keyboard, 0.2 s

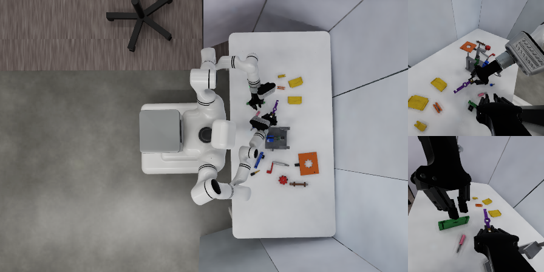R 382 1935 176, 47 62 63, 88 -32 -34, 12. L 292 1872 213, 21 81 -55, -84 -14 -53, 14. Camera 2007, 0 100 3, 100 0 0

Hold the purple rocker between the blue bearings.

R> a11 r14 s7 k3 q10 l11 x11 L> a9 f3 s6 i4 q1 j4 x1
